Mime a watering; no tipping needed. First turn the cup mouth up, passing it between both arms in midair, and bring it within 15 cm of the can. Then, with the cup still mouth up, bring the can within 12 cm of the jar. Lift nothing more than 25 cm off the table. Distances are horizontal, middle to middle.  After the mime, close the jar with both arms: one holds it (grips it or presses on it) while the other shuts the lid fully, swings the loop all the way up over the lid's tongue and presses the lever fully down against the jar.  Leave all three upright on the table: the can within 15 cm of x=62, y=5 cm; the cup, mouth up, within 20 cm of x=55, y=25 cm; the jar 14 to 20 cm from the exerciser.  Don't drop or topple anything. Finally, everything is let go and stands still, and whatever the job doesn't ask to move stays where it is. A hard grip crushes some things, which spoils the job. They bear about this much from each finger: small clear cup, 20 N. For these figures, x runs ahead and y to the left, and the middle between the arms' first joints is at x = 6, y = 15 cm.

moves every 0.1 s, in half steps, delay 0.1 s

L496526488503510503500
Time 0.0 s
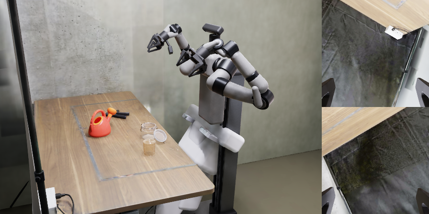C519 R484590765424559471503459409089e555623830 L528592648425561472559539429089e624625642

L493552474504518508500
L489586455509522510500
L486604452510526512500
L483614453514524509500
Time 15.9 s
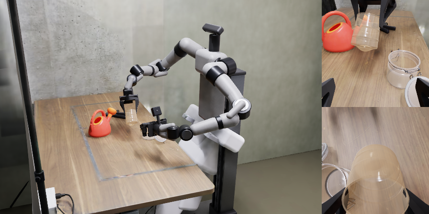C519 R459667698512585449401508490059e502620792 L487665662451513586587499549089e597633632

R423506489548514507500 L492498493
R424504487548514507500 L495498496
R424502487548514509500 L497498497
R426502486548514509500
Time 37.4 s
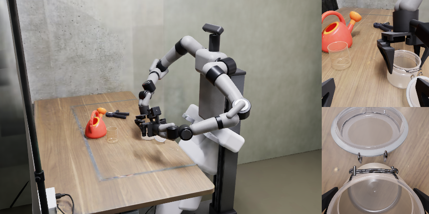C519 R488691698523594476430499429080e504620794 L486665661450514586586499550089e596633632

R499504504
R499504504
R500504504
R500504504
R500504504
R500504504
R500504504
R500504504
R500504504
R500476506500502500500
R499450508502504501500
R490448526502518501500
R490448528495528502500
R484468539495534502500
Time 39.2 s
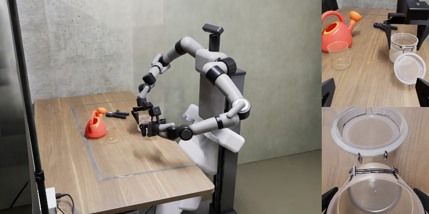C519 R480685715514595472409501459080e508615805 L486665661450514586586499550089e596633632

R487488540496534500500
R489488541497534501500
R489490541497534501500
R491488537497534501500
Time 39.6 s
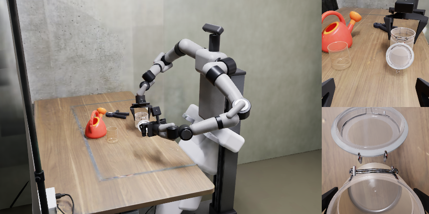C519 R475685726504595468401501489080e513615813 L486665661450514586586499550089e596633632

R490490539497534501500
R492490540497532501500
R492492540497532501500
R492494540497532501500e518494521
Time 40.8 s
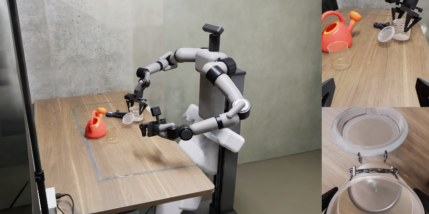C519 R463689756482595474418500557080e523617823 L486665661450514586586499550089e596633632

R506524485
R500500500500500500500
R500500500
R504490500
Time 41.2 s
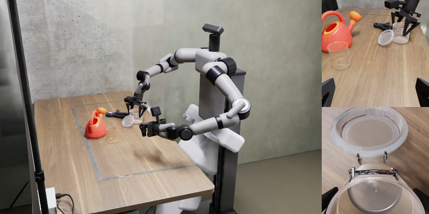C519 R462691756481595474419500558080e523619823 L486665661450514586586499550089e596633632

R504490495
R507492494
R503492492
R503492492
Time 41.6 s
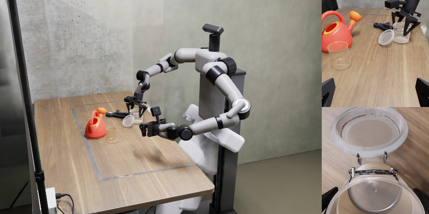C519 R463691756482595474419501558080e523619823 L486665661450514586586499550089e596633632

R503492492
R503494492
R503494491
R502496494
R501496496
R502496494
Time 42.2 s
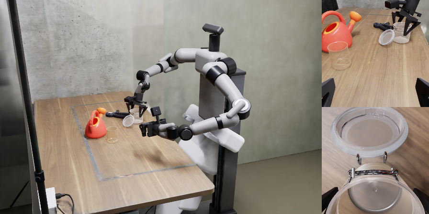C519 R463691756483595475419501558080e523619823 L486665661450514586586499550089e596633632

R502496494
R500498496
hold
hold
R500500500500500500514 L499512532500498500500
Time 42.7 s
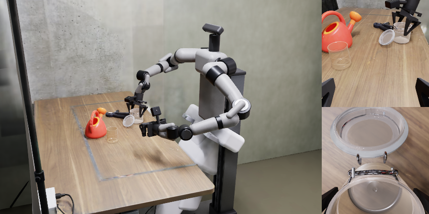C519 R463691756483595474419501558080e523619823 L486665661450514586586499550089e597633633

R500504500500500500510 L499522561498496499500
R500502500500500500508 L500538604499492497500
R500500500 L500550621500490496500
R501490498 L498550632500490496500
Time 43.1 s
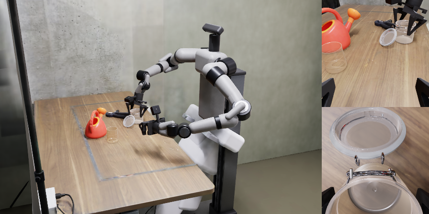C519 R463691756482595475419501558089e523619823 L485670675446516583584500554089e598636635

R501478498 L494546626499488497500e508568554
R500462500e493466506 L492540627498488499500e504574565
R499456504e493458508 L492542631501488498500
R494442504 L488540630501490498500
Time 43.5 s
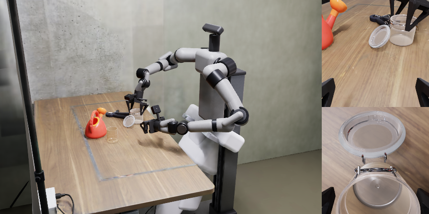C519 R464686756483595474419502558089e522616823 L484680701441520578580500560089e598648645

R498432499 L483536626501488498500
R482444480510500495500 L478536624501488498500
R471468464522498487500 L477540626499490497500
R456490435520500482500 L466536620499490497500e468550603
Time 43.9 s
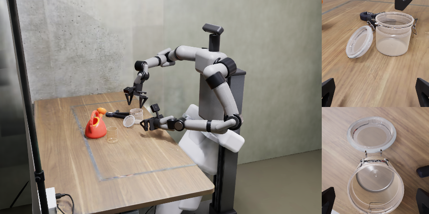C519 R463676753489598482418501557089e516612817 L481690730436522573575500566089e593660662

R446492431523502485500e408472385 L460528615500490500500e463544606
R444492432525502486500 L466516581503494499500
R443490434525500486500 L476506549
R451484443518500492500 L483502511
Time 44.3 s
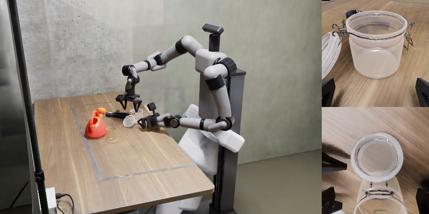C519 R454678742503600501418502558089e501610796 L475694747434522571573499568089e587666676

R469486457513500494500 L492502504
R486496480506502496500
R494500500
R500504506
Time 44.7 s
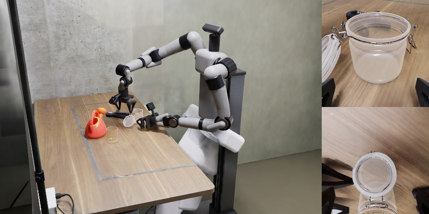C519 R450676735504600505418501557089e496602783 L474694748434522571573499568089e586667677

R500504511
R500504511
R501504509
R500504506
R500502504
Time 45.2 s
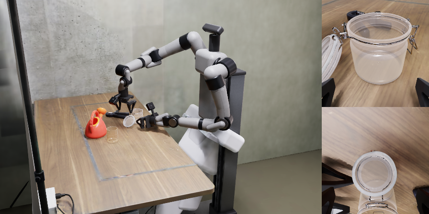C519 R450676736505600506418501557089e496602783 L474694748433523571573499568089e586667677

hold
hold
L495504513500496500500
L488508526
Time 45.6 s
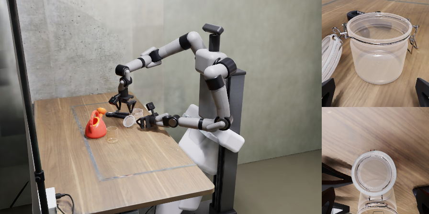C519 R450676736505600506418501558089e496602783 L474694747433523570572500569089e586667678

L486504533502496501500
L484500531
L483498528
L483498528
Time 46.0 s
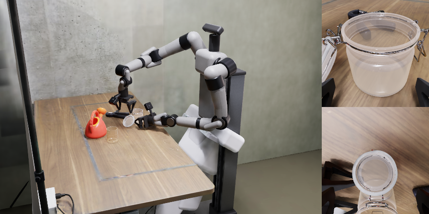C519 R450676736505600506418501558089e496602783 L470696752431524568570500571089e582667682

L483496524502500501495
L481494523501500503495
L486492514501500503488
L495492507501500503488
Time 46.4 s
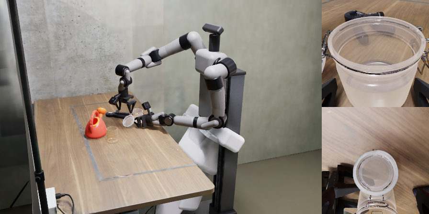C519 R450676736505600506418501558089e496602783 L467696756431524568570499571082e579668686

L499494502502500501488
L501496503502502501488
L501496503502502501494
L501496503502500501494
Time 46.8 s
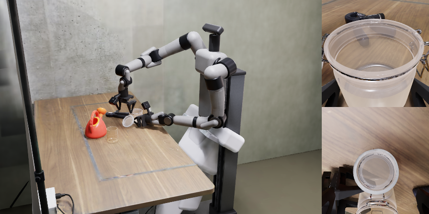C519 R450676736505600506418501558089e496602783 L467696757431523568570500571077e579668686

L501496503500500500494
L501498503500502500504
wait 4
R499524497501498498500
R499546497
R501558492501498498500
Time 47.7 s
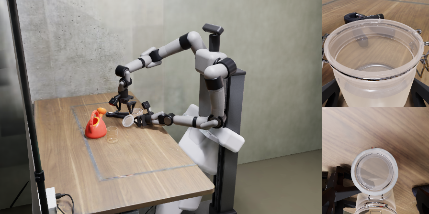C519 R450681738506599509418500558089e496602781 L467696757431523569570500571077e578668686

R503558486501496496500e497502467
R503560486e497498461
R497552484500496500500
R492522480
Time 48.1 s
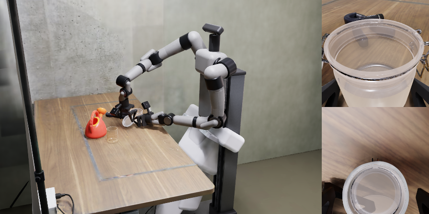C519 R451693738508599511418500557089e495604777 L467696757431523569571500571077e578668686

R497508486
R501502492
R498502493
R498500493
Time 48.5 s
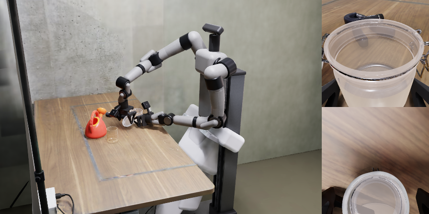C519 R451694736508599511417500556089e495605775 L467696757431523569571500571077e578668686

R498500493
R500500496
R500500496
hold
hold
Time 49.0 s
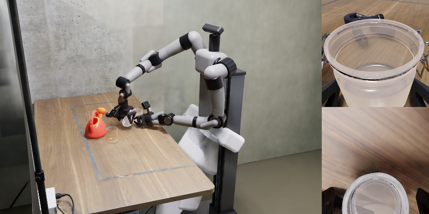C519 R450694736508599510417500556089e495605775 L467696757431523569571500571077e578668686

R502514501
R503528503501502498500
R508532512
R511528517
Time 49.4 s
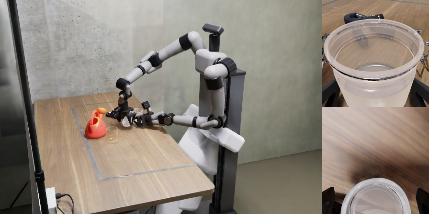C519 R451698736508599510417501556089e495606775 L467696757431523569571500571077e578667686

R511510521e502488511
R512500526e502478518
R505490517
R500494513 L497498497
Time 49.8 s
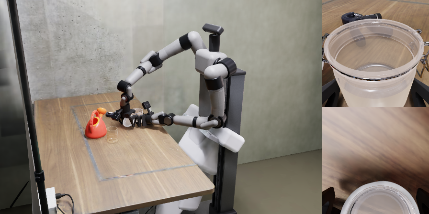C519 R453700738509599510418502557089e496606776 L467696758432523569571500570077e579667686

R500496506502500501495 L497498497
R502498505502500501495 L497498497
R500498504502500501492
R500496504502500501492
